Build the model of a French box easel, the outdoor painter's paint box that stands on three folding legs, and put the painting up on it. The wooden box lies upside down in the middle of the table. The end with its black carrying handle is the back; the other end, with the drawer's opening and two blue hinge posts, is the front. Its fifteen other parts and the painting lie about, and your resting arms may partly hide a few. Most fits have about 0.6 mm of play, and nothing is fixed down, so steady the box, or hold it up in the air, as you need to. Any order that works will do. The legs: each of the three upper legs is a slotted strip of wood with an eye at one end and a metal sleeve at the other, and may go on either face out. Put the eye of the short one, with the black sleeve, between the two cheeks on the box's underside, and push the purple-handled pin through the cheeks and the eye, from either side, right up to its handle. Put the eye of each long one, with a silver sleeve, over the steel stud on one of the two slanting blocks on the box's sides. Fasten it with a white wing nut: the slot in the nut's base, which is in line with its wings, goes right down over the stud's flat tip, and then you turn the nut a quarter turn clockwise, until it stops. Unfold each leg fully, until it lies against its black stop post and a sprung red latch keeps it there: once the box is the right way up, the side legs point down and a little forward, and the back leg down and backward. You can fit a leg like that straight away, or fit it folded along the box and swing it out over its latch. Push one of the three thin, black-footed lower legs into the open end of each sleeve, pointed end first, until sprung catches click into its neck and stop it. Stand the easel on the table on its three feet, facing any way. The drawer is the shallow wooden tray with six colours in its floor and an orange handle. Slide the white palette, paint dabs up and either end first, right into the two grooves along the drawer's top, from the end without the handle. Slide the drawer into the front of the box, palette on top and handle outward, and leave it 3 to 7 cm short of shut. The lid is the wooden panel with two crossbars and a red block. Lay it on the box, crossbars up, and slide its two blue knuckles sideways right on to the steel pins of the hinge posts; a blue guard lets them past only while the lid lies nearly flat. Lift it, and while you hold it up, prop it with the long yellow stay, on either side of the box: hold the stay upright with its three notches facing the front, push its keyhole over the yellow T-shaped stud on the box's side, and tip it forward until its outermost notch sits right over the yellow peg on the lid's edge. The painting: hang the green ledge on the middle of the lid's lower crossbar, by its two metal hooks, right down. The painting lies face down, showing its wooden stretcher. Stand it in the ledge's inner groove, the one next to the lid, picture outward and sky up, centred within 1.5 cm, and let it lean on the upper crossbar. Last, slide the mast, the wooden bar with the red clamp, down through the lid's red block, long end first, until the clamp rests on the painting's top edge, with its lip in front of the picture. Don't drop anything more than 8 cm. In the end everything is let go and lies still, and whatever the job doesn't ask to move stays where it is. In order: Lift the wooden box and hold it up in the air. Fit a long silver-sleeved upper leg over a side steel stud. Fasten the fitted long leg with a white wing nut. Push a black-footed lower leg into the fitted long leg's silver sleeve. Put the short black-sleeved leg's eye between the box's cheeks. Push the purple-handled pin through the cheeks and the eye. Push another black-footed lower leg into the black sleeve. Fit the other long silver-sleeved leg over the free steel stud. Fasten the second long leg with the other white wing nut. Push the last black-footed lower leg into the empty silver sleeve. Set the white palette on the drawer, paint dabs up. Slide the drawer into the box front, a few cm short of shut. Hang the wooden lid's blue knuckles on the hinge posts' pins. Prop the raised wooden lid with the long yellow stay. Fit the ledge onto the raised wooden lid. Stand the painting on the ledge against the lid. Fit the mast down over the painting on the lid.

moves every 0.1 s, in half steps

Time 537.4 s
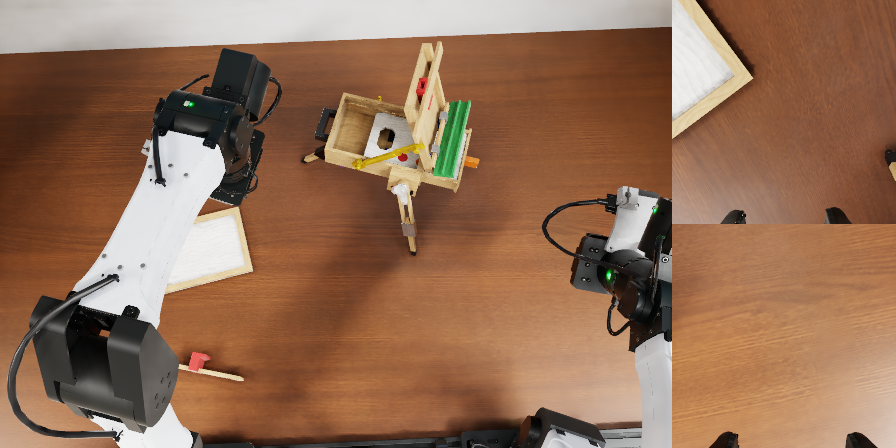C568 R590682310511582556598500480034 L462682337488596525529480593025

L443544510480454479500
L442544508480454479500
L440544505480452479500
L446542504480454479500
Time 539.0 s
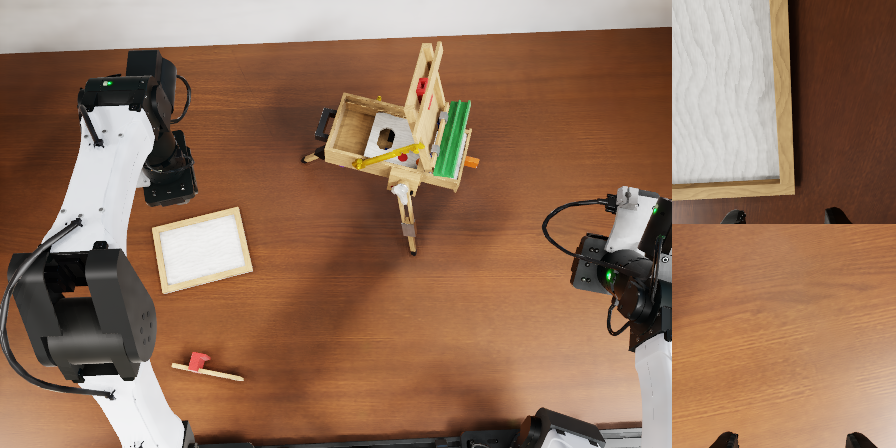C568 R590682310511582556598500480034 L441694336498600502476498597025

L496518502495494492500
L496518502493496492500
L496518502493496492500
L496518504496496494500
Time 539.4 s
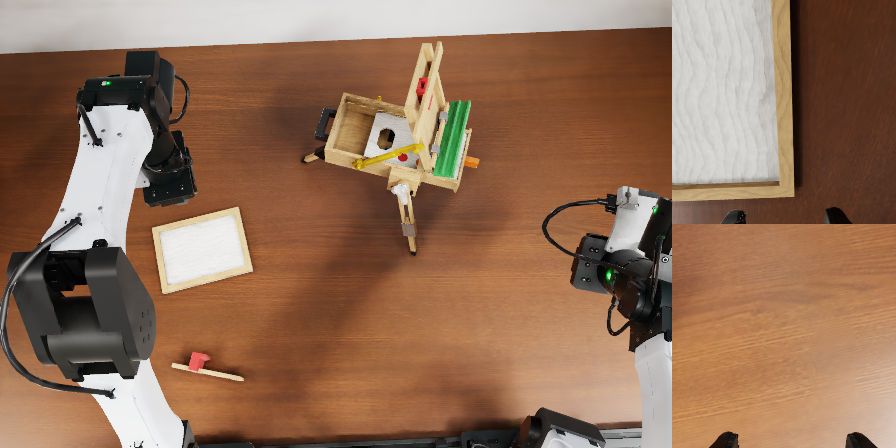C568 R590682310511582556598500480034 L440695336499600501475499597025

L498514504496496494500
L500506504
hold
hold
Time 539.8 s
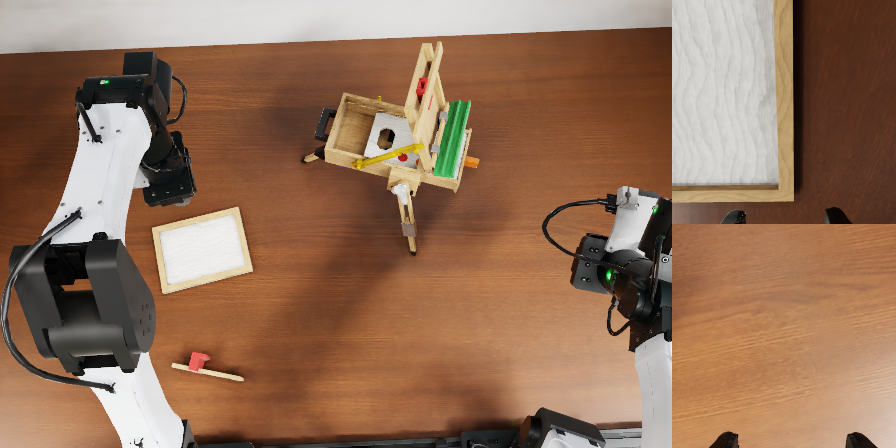C568 R590682310511582556598500480034 L440696336501600499474501597025

hold
hold
hold
L498530500
L498558502502500502500
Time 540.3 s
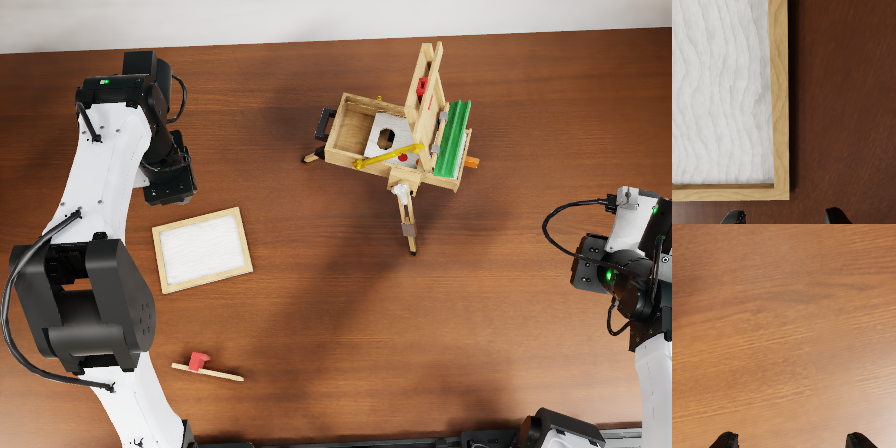C568 R590682310511582556598500480034 L440697337501600501474499596025

L498584496
L499592482492502501500
L500570480492502501500
L501558482492502501500
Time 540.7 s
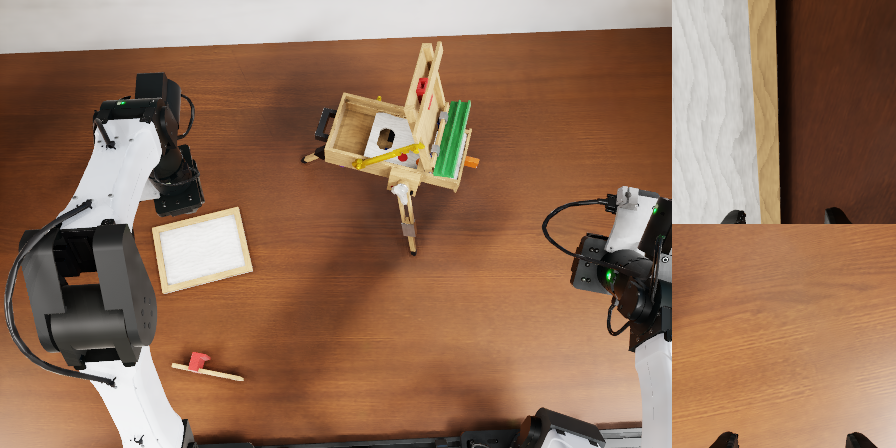C568 R590682310511582556598500480034 L440709338501600501474499596025

L499550486
L499550486
L499548482
L499540482
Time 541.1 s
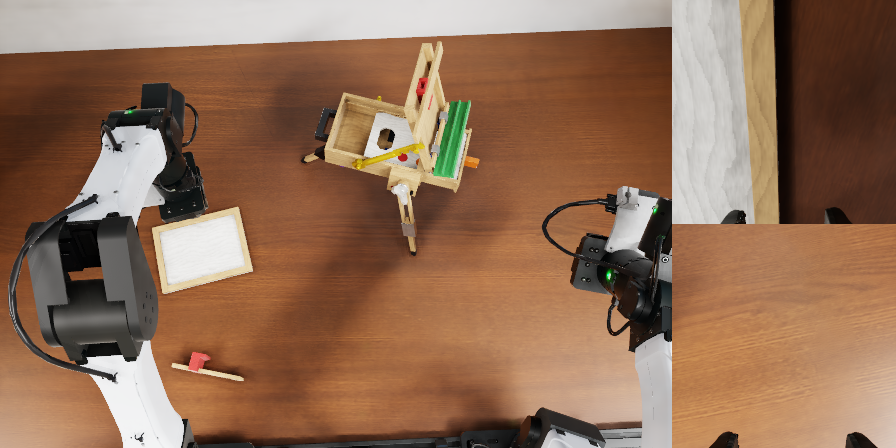C568 R590682310511582556598500480034 L440715338501600501474499596025

L499534484
L499532484
L499530484
L499530484
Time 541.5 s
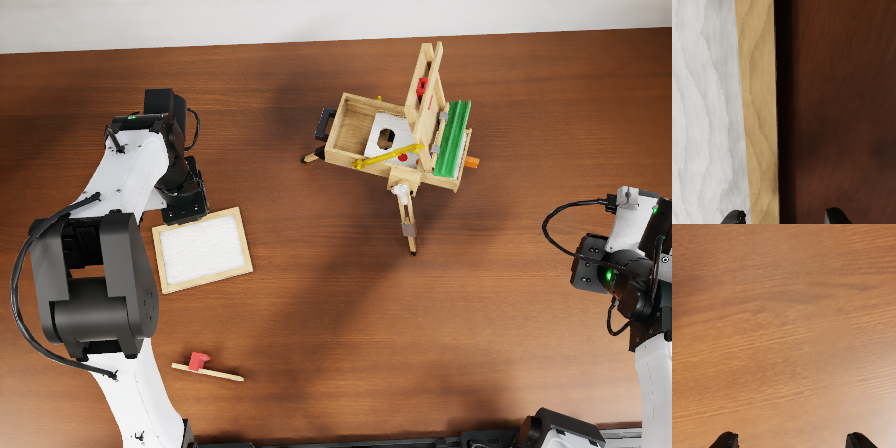C568 R590682310511582556598500480034 L440717338501600501473499596025

L499530484
L499528486
L499524484
L499518484
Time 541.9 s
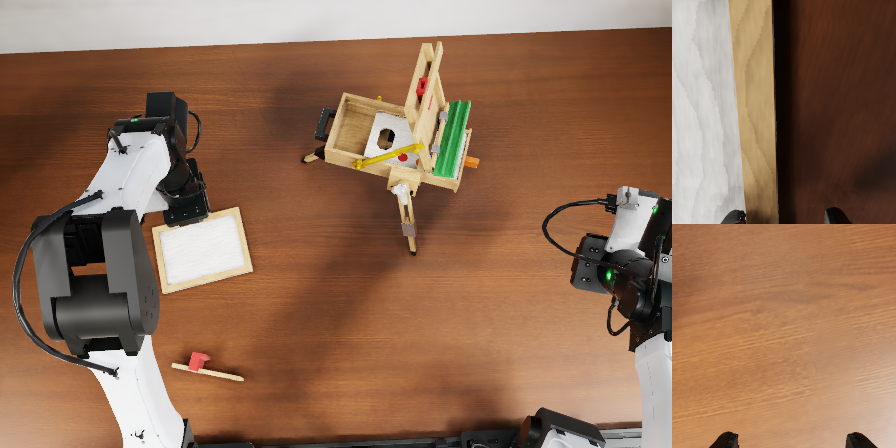C568 R590682310511582556598500480034 L440719338501600501473500596025

L499516484
L499514484
L499514484
L499510488
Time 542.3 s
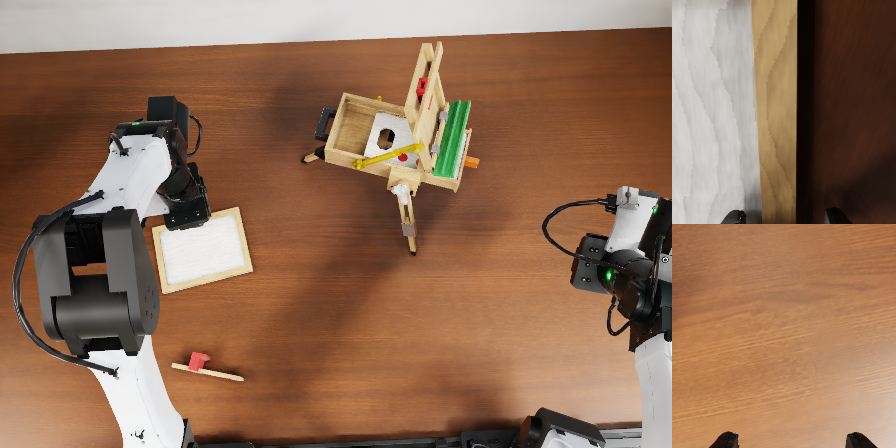C568 R590682310511582556598500480034 L440721336501600499473501596025

L500504496
hold
hold
hold
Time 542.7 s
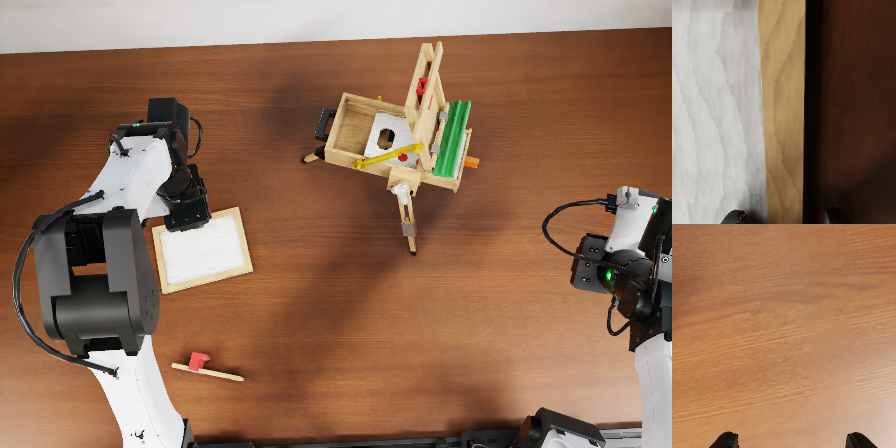C568 R590682310511582556598500480034 L440721336501600499474501597025

L498500500500502502474
L498500500500500502474
L498500500500500502491
L498500500500500502491
L498500498500500502491
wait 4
R462476503511496507500 L500476498
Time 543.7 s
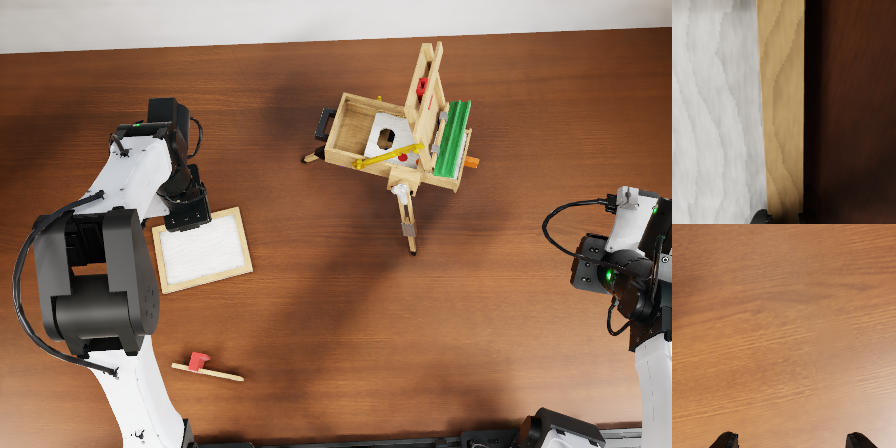C568 R589682310511582556598500480034 L440721336501600499474501597009

R422452506521490514500 L500452496
R402442505526488520500 L518434503504508496491
R404446501526492524500 L537418517513516491491
R412458501522494526500 L553404538525522486491
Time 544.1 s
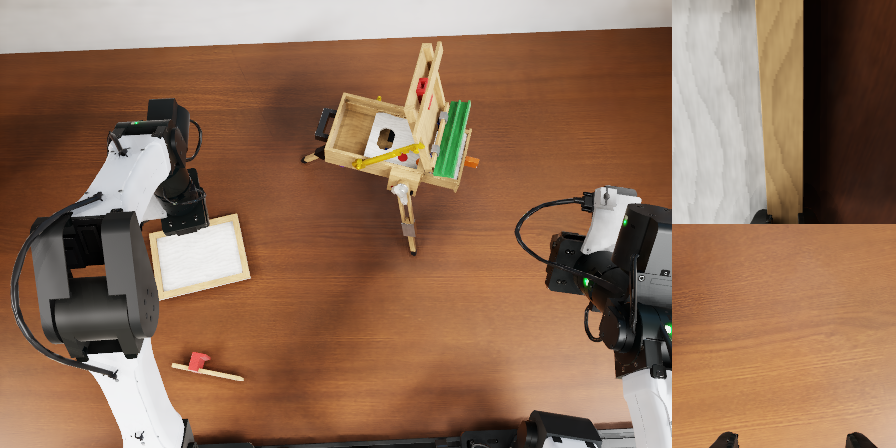C568 R576674311501575566599509488034 L441718333501600495477505597009

R413462495520492529500 L571398539529528480491
R413468491518492531500 L581400534526532476491
R421476488514492531500 L578410526524532474491
R420484480513490533500 L580410522524532474491
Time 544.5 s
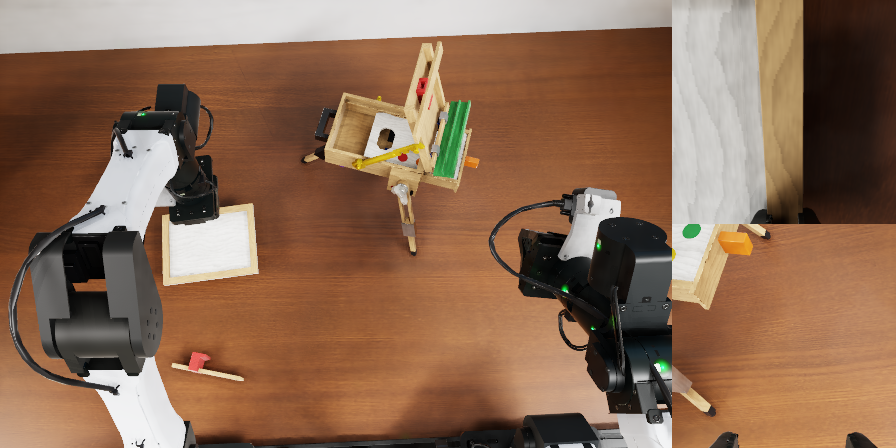C568 R563666310488565575597523497034 L449710335506600502491499600009

R418490474509488535500 L584406518524534472491
R428496473504488532500 L579410516522532474491
R428496471503486534500 L583406514524534474491
R423498466503484534500 L587402509526536472491
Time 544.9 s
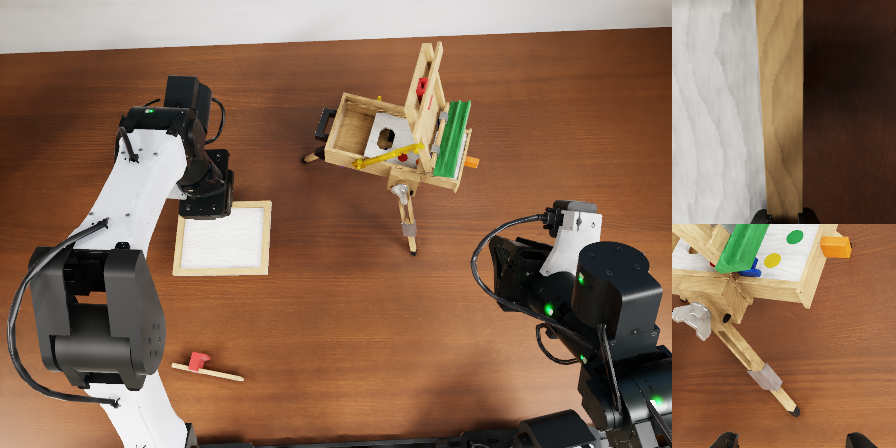C568 R551662306472556578593537507034 L457703335515599506505493600009

R433500469500486530500 L577408508524530474491
R435496463498486532500 L581402504526534472491
R433496459497484534500 L584400498526536472491
R445500464498486530500 L576408498522532474491
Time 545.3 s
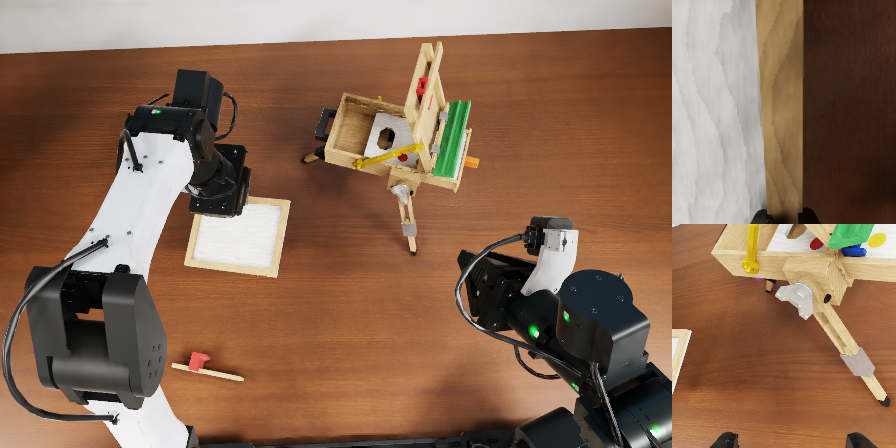C568 R540658300456547576584551517034 L466695334524597511519485597009

R447500462494484531500 L580404494524534474491
R442500454492482533500 L583400490524536472491
R451500460494482527500 L573408490522532474491
R452500455492482529500 L577402486524534472491
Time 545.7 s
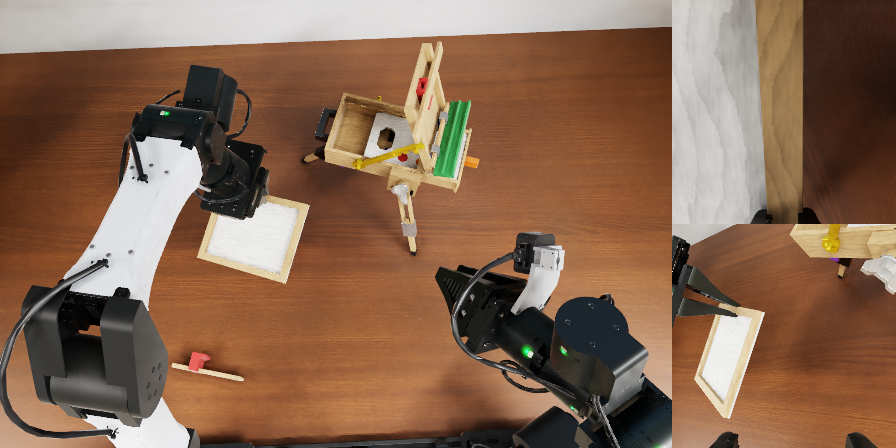C568 R533656294443539572574563525034 L474689332532594512531478592009

R448500450490480531500 L579398482526536470491
R456502455490482527500 L571406483522532474491
R458502455488482527500 L574400476524534472491
R456500451486480529500 L576396472526538470491
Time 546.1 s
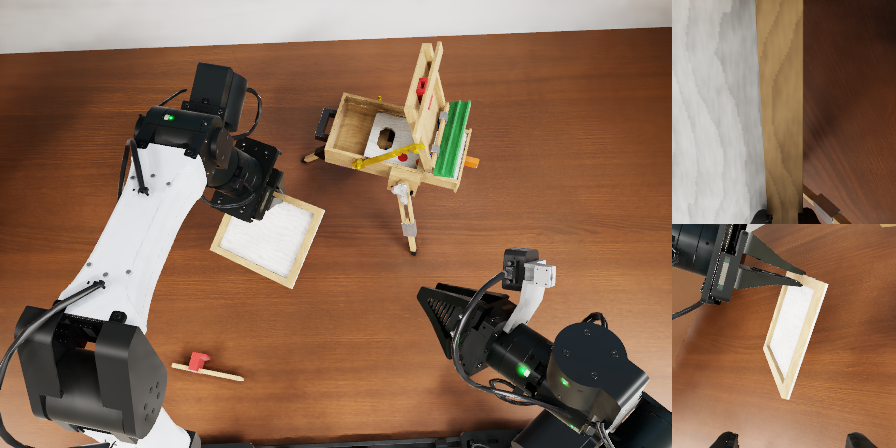C568 R525653287430531564561573531034 L481682329540591514541469586009

R463504459488482523500 L568404475522532472491
R459508459486482523500 L570398469524534472491
R450508456484480527500 L573396462526538470491
R459512463486482521500 L564404467522532472491
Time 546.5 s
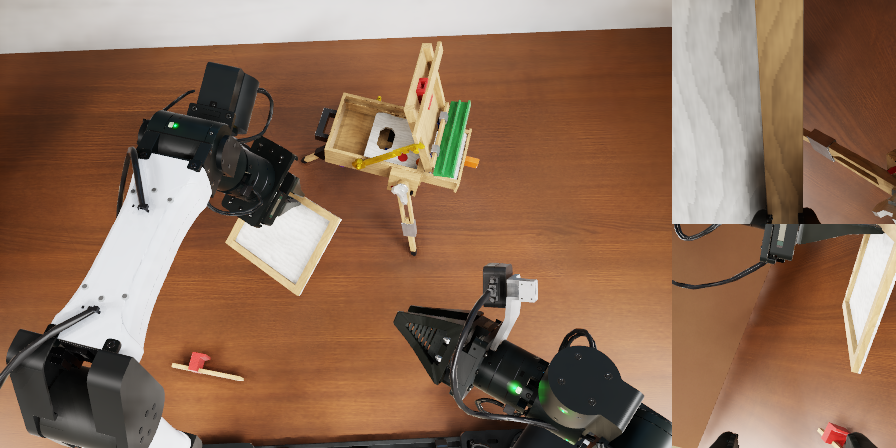C568 R518651280418522553545582535034 L488674325548586514550460576009

R481516481487494511500 L565398459524536470491
R494516494492500503500 L567396453526538470491
R498514498 L561404457522534472491
R500514500 L559402453524534472491
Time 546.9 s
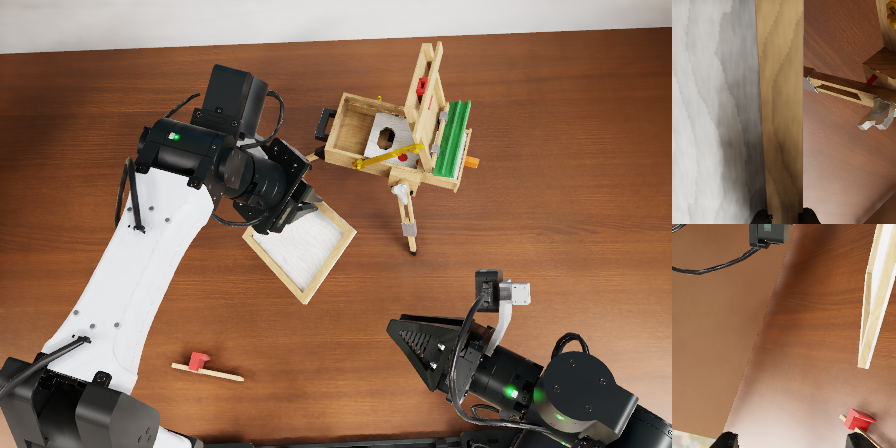C568 R516651279417521551542585532034 L494667320556582513557450565009

R500514500 L555406454522532472491
R500514500 L554406452522532472491
R498512500 L543418461518526475491
R500506500 L539424463516524477491
